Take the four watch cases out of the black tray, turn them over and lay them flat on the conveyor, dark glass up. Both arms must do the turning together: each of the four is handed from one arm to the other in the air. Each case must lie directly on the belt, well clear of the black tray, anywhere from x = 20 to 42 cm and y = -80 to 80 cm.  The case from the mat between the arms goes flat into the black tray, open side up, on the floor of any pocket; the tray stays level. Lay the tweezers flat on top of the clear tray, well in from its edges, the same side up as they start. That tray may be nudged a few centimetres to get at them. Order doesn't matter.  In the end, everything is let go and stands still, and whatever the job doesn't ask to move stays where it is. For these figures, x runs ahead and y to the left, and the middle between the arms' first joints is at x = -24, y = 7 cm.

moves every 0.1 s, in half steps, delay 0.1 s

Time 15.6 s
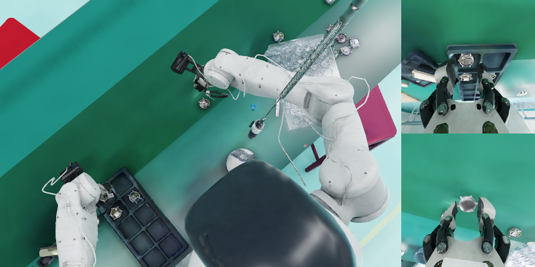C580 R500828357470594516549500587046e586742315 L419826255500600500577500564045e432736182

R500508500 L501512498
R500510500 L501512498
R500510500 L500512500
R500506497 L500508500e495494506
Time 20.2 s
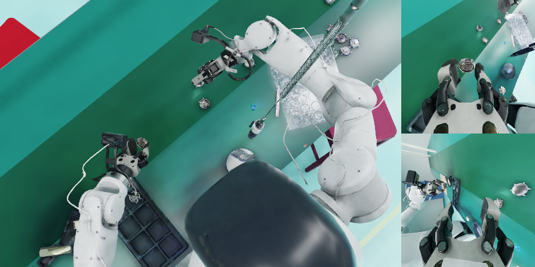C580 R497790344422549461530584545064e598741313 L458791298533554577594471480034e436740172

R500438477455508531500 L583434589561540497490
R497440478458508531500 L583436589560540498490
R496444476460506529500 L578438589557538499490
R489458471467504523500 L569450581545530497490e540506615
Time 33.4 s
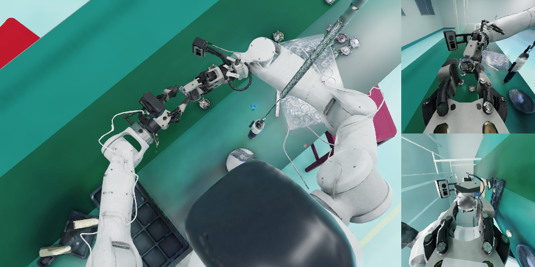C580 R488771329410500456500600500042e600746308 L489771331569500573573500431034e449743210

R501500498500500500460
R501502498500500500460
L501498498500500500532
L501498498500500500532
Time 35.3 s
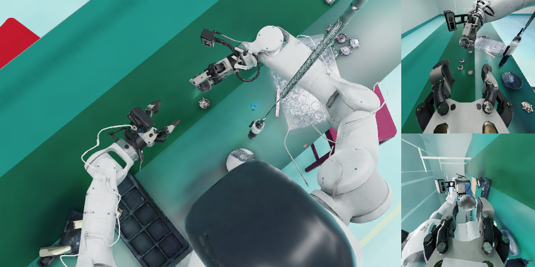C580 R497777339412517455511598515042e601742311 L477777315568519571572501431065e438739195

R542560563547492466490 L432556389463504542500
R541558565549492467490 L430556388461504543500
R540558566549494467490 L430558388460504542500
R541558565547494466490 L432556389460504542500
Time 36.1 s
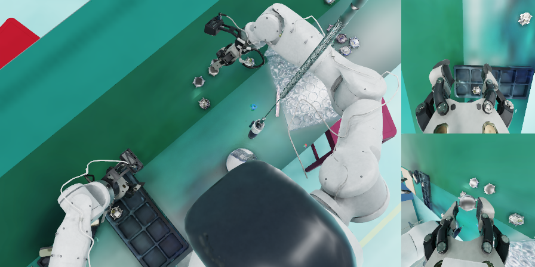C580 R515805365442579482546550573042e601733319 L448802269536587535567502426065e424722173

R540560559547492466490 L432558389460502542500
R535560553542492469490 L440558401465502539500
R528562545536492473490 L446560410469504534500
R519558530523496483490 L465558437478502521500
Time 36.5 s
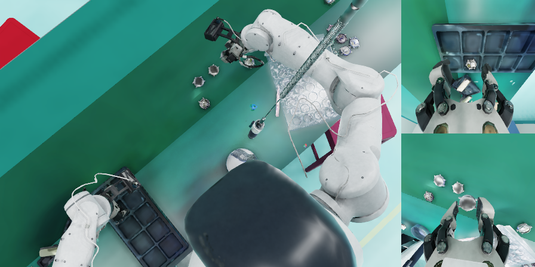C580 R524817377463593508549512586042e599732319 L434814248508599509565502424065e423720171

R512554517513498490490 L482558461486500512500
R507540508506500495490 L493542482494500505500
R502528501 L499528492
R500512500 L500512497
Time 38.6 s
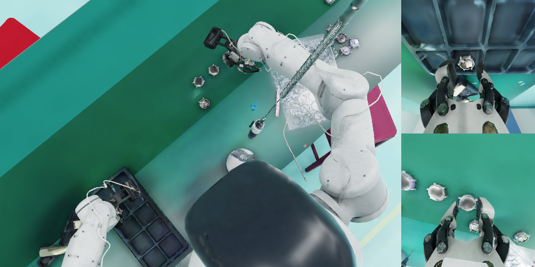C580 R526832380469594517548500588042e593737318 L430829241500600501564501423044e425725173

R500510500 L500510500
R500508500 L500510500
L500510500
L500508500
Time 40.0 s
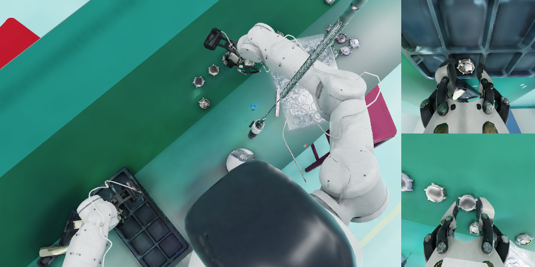C580 R526834380469594516548500588042e592738318 L430832240500600500564501423044e425725174

hold
R500500500500500500523 L499500502500500500460
R500500500500500500523 L500500500500500500460
R500500500500500500520 L500500500500500500467
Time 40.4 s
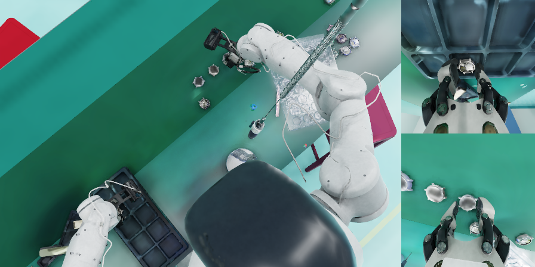C580 R526834380469594516548500588051e592738318 L430831240500600501564501423035e425725174

R500500500500500500505 L500500500500500500467
L500500500500500500467
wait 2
R500496500 L500498500
R500494500 L500496500
R500478500 L500486500
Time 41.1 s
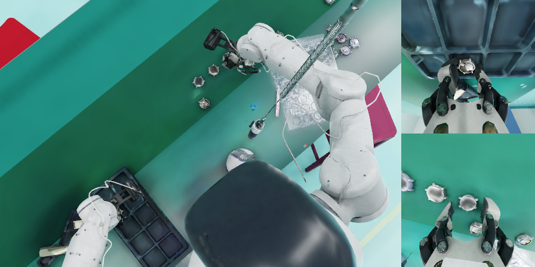C580 R526833380469594516548500588064e592737318 L430831240500600501564500423034e425725174

R501462498 L499476502
R492444491491502508500 L503462512502500497490
R486434482483502512500 L508452519505500494490
R479430471474504520500 L524442547517498485490
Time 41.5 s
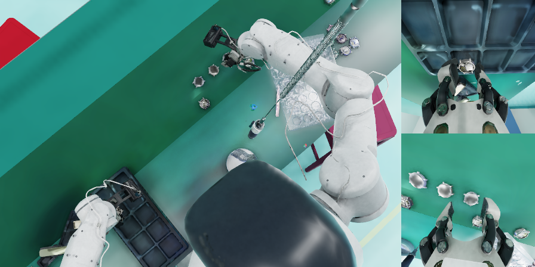C580 R525825378467594512548506587064e596735319 L431826241502600501564500423034e424723173

R469428461465506529500 L539438571527498475490
R469432455460508529500 L555432596534498466490
R468436453457508530500 L562430606538498461490
R468438453455508531500 L565430611539496459490
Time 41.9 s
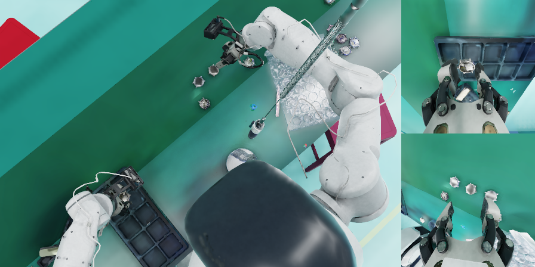C580 R518811369449585489547538579064e599733319 L441814257522595521565501424034e424721172

R468438453455508531500 L565430611539496459490
R468440450455508531500 L568432611540496458490
R468440450457508532500 L568434611540496458490
R469440448455508531500 L568436608537498458490
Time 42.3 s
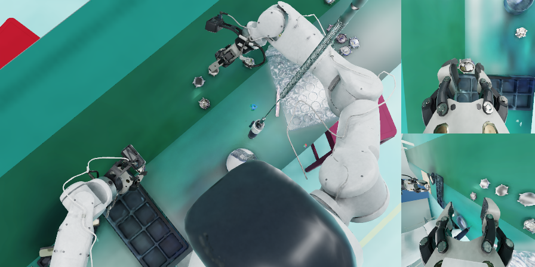C580 R510797358430563468538571559064e599734318 L455799280548574547568503427034e425724177

R468440447455508531500 L569434610537498458490
R468440447455508531500 L568432611540496458490
R468440447455506531500 L569434610540496458490
R466440446455506531500 L568438608537496458490
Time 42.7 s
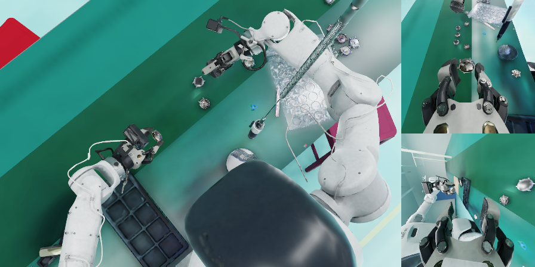C580 R503783348416533457521593530064e600738315 L470784303565540565570503429034e430732187

R466444446457506530500 L567440606535496459490
R468458447467504523500 L558454591527496468490
R467470451477502517500 L553466579521496476490
R469482458487502510500 L539480558513498487490
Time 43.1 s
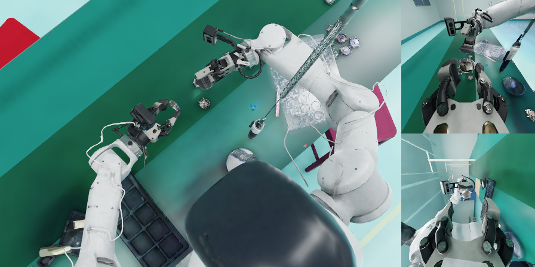C580 R496772338411504455503600504064e600743311 L483772322569506572572501431034e441740202

R473494464495500504500 L531490542505500494490
R482498474 L516498525
R488500483 L513500515
R495502491 L505502506
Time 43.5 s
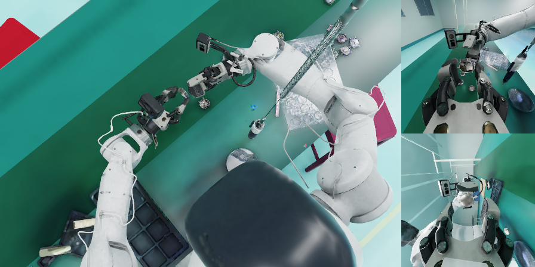C580 R491770332410500456500600501064e600745309 L489770330569500572572500431034e447741210

R499502494e505494504
R501504498e505494504
R502502501
R502498501
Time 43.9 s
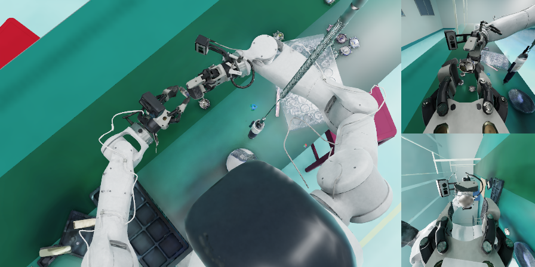C580 R490771331410500456500600500064e600745309 L489770330569500572572500431034e447741211

hold
hold
hold
hold
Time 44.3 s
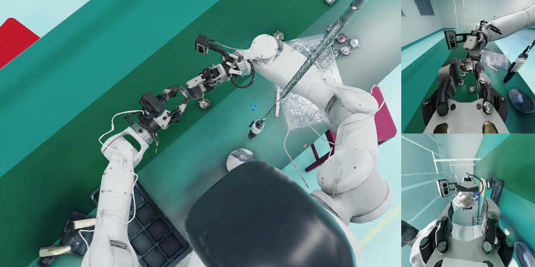C580 R490771332410500456500600500064e601745309 L489770330569500572572500431034e447741211

R497500498
R495500494
R490498490
R488500486
R490498487
R491500488
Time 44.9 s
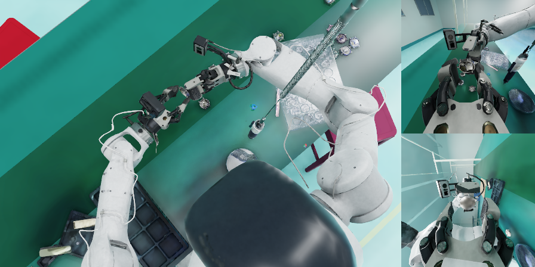C580 R489770330410500456500600500064e601745309 L489770330569500572572500431034e447741211

R495500494500500500460
R498502496498500499460
R500502497498500499460
R500500497500500500460
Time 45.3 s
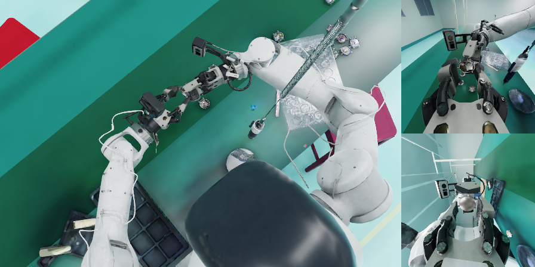C580 R488770329410500456500600500043e601745308 L489770330569500572572500431034e447741211

R500500497500500500460
R500500497500500500460
L500500500500500500532
L500500500500500500532
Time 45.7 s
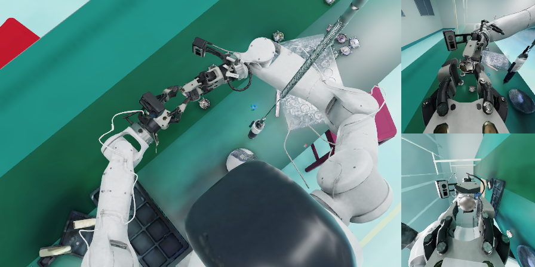C580 R488770329410500456500600500043e601745308 L489770330569500572572500431036e447741211

L500500500500500500528
L500500500500500500509
hold
hold
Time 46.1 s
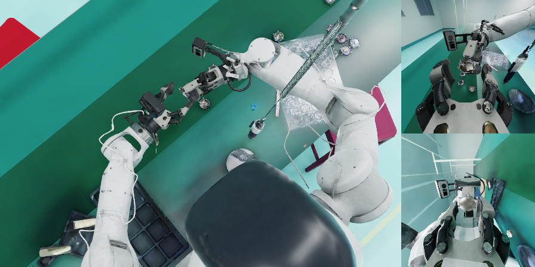C580 R488770329410500456500600500043e601745308 L489770330569500572572500431065e447741210

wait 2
R502500501 L498500499
R503500502 L495500496
R510502513 L488500486e480492487
R518502522 L481502475499498502500e473490476
R532510543511500493490 L484516455488496506500
R543518556520498488490 L491524440478492508500
R555540573533496477490 L514542417463484512500
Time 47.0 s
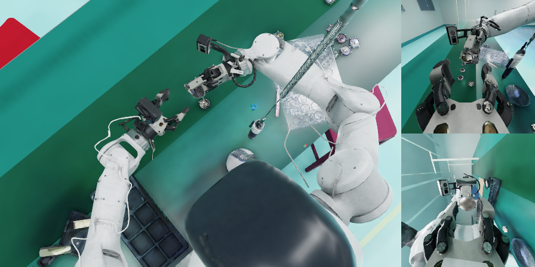C580 R493773334411505455503600504043e601743310 L486773325567506574575498433065e442740203

R561558581545494469490 L534552405449478516500
R567564593551494464490 L556560389441478517500
R569566597555492462490 L563560387438476518500e503512431
R569568597556492460490 L567564385435474518500e518522461
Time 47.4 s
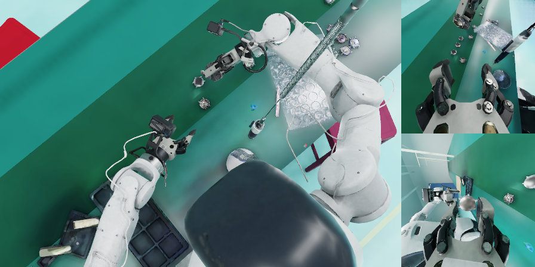C580 R506786349419540457525590536043e601737316 L490786306549544575586487451065e436740186

R569568597556492460490 L569560389435474518500
R569568597555492462490 L567562390437476519500
R569566594555492462490 L569562392437476519500
R569568594555492462490 L566566392435474518500
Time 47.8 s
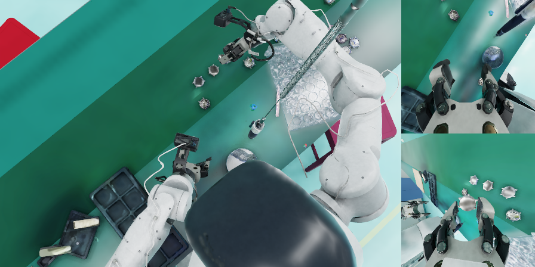C580 R521802368438575477544557569042e600731320 L501800283524582552597485479065e441745186

R568568591555492462490 L564564395437474519500e556528574
R561568581550492465490 L555568406442478519500e558522573
R554568570543492468490 L551570415448480515500
R537564547530496478490 L529566444465486513500
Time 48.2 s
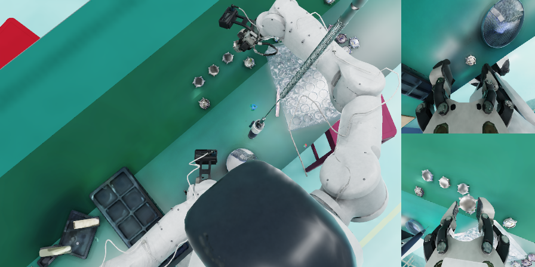C580 R535817387462592506549514586042e599730321 L512814262506599514600494503065e451750199

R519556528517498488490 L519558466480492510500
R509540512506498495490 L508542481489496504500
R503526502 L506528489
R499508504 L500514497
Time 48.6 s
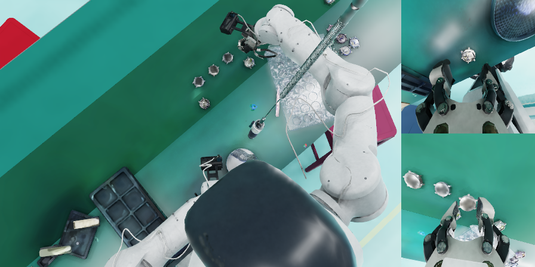C580 R539827391469594516548501588042e594733320 L515824256500600500600500509065e457751204

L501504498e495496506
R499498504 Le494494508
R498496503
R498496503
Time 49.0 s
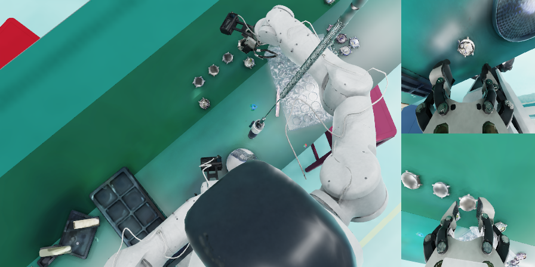C580 R539828391469594516548501588042e594733320 L515825256500600500600500509065e457751204

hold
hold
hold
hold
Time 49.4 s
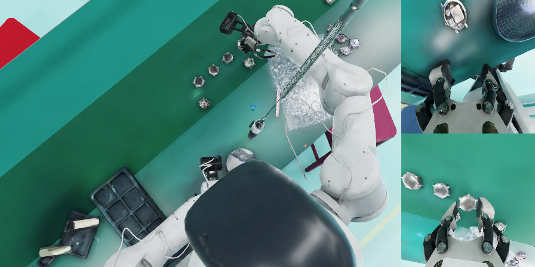C580 R539828392469594516548501588042e593733320 L515825256500600500600500509065e457751204

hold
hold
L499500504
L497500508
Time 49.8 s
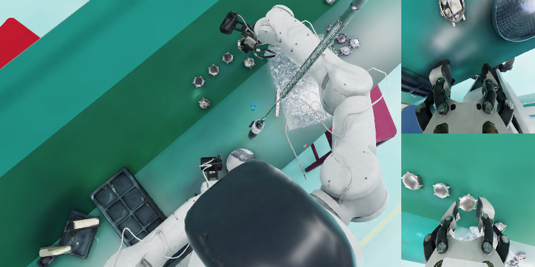C580 R539828392469594516548500588042e593733320 L515825256500600500600500509065e457751204

L492500527500496500500
L488498544
L480498568502492501500
L477498581502488501500
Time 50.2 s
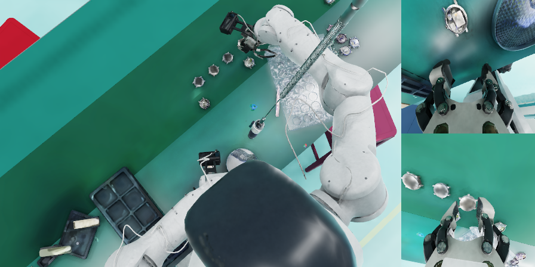C580 R539828392469594516548500588042e593733320 L514825261500600499599500511065e459751207

L475498582500488500500e514482547
L478498574500490500500e514480547
L480498555502494501500
L489498534
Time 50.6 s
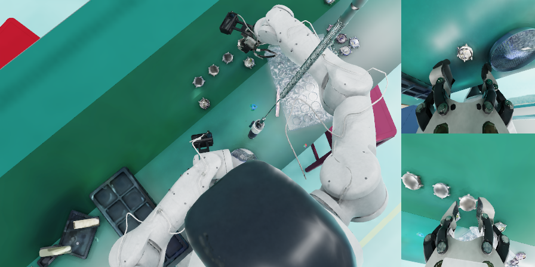C580 R539828392469594516548500588042e593733320 L510825276500600500598500518065e462748215

L493500515
L498498506
hold
hold
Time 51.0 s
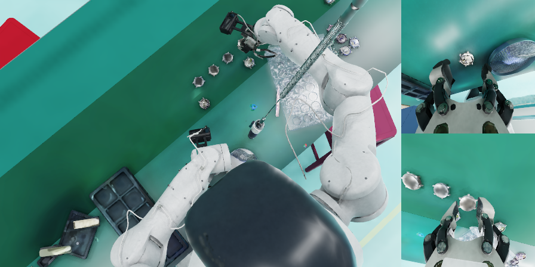C580 R539828392469594516548500588042e593733320 L509825279500600500598500519065e463747217

R500506500 L500504503500496500479
R500510500 L500510503500492500479
R498512499 L500514500500492500486
R497514498 L501514498500494500500
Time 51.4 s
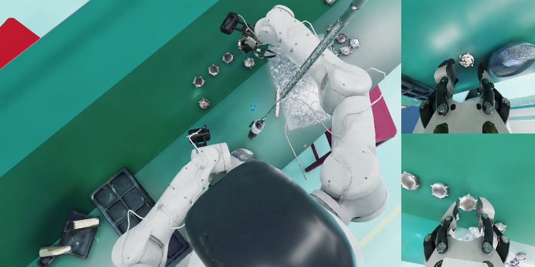C580 R540829392469594516548500588042e593734320 L509826279500600500598500522046e464748217

R497514498 L501514498500492500500
R497510498 L501510498
R497508498 L501510498
R498510499 L500512500500496500500e500498503
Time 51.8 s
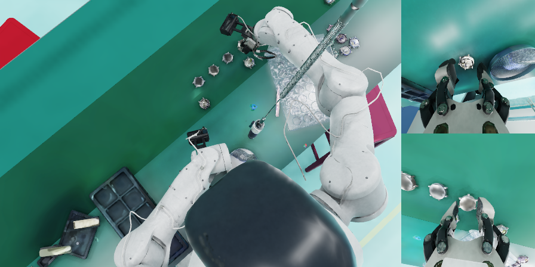C580 R539831392469594516548500588042e591734320 L509828279500600500597500526044e465749216

R497510498 L500510500e500498503
R497510498 L497510500
R497510498 L500510500
R497508498 L501510498
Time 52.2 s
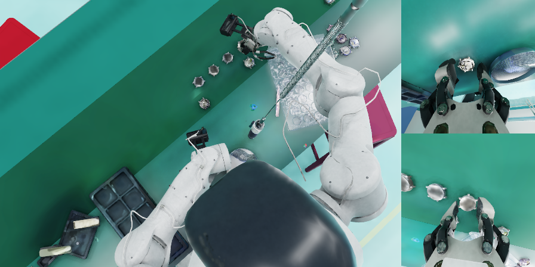C580 R539833392469594516548500588042e589735320 L509830279500600500596500527044e465749216

R497506498 L501508498
R497504498 L500504500
hold
hold
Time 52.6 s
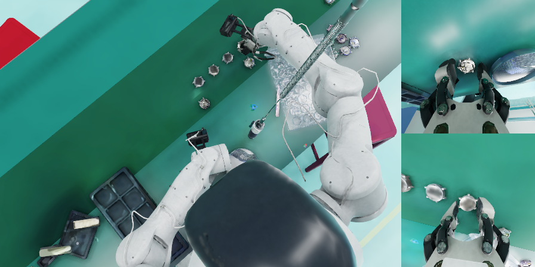C580 R539834392469594516548500588042e589735320 L509832279500600500596500527044e466749216

hold
hold
hold
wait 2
R500500500500500500523 L500500500500498500460
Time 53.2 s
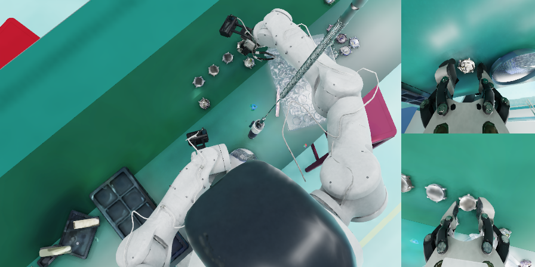C580 R539834392469594516548500588042e588735320 L509832279500600500596500527044e466749216

R500500500500500500523 L500500500500498500460
R500500500500500500520 L500500500500500500467
L500500500500500500467
L500500500500500500467
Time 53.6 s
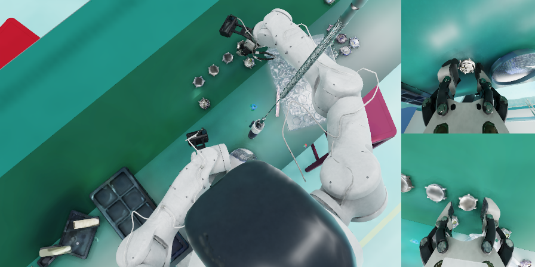C580 R539834392469594516548500588064e589735320 L509832279500600500596500528034e466749216

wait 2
R500496500 L500498500
R500494500 L500496500
R504478498501502498517 L500484500
R506466495500504497517 L498472499
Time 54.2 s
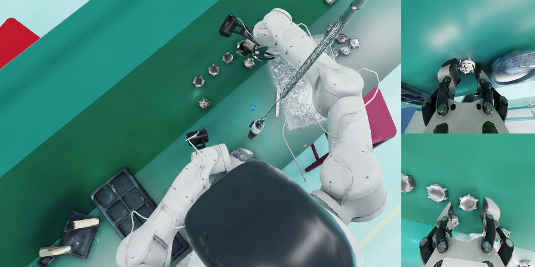C580 R539832392470594517548500588067e590735320 L509831279500600500596500528034e465749216

R518458476496512495510 L486462492500498500490
R529456456495522494500 L475456486500496500490
R551468421491538488500 L443466463502488501490
R567480397491550483500 L417474443502482501490
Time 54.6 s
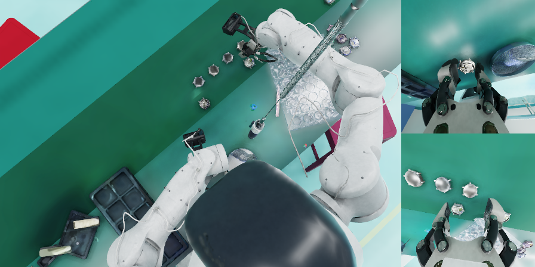C580 R544824386476595519561499580080e603731319 L505824276500600500595500531034e459747213

R578492376488554480500 L390486420500478500490
R581494370486556479500 L387490410500474497490
R582496369484558478500 L378496403498472499490
R581494370486560479500e549478472 L380496404500472500490
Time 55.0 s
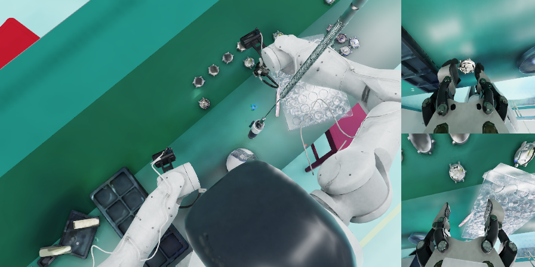C580 R560822363498599516588494547080e619725314 L483821261500600500589500546034e446747193

R577496378488558480500e544484473 L383498409500474500490
R575502384484550485500 L389502414500476500490
R546504432489526491500 L435502450500486500490
R519500479500510490500e488444531 L480500480
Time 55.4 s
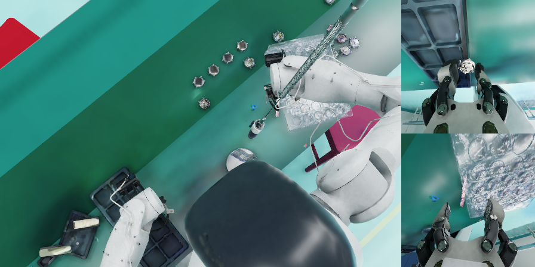C580 R574822341514599504598486512080e626720310 L461821244500600500580500560034e439743171

R514508478498512496500e473430548 L487508485500496497490
R519502485503514490500e464424553 L483508487
R537506475501524486500e455422554 L468514475499494502490
R539508482503522487500e461438543 L482514484
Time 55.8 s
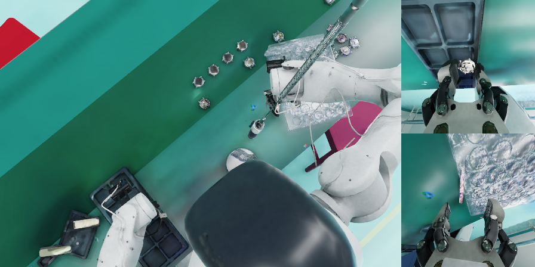C580 R574824335515599501598485509080e624713315 L458822241500600500578500563034e439742167

R543510490503520487500e469452534 L487516485
R538504499504514488500e478466521 L498508496
R524498508503508492500e490480510
R504496508
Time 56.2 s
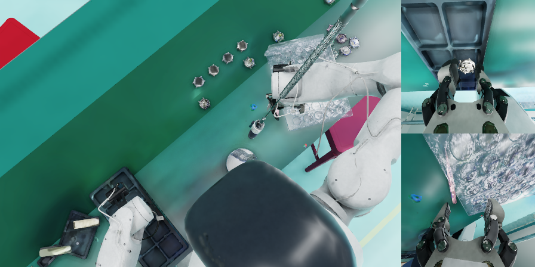C580 R579826333521598500598479500080e619707319 L455824239500600500577500564034e439742165

hold
hold
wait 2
R502504501 L500504500
R503508502 L500510500
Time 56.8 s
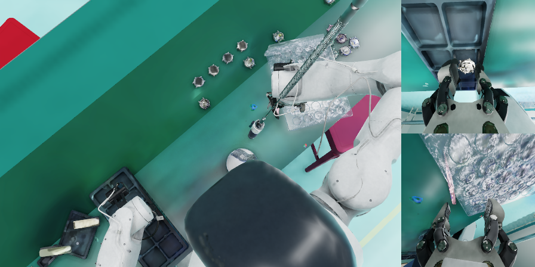C580 R579825334521598500598479500080e619707320 L455824239500600500577500563034e439742165

R505512504 L500514500
R509514502500502500500 L500514500
R509512502 L500512500
R508512503 L500512500
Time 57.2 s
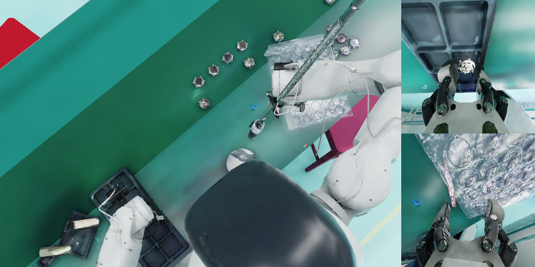C580 R579827334520598500598480499080e618707320 L455827239500600500577500563034e440743165

R508514503501502498500 L500510500
R508514503e485496509 L501510498
R510510503e488492509 L500510500
R511506509 L500510500
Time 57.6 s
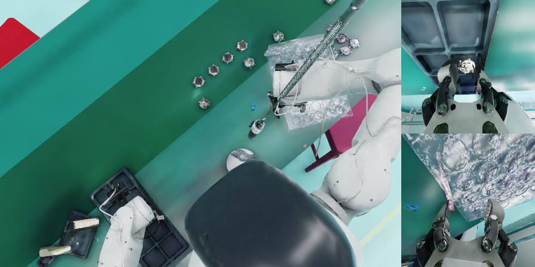C580 R581830335521598500598479498080e616707321 L455829239500600500577500563034e441743165

R508504506 L500508500
R509500502 L501506498
R512498501 L500504500
R514496501 L500504500e512510497
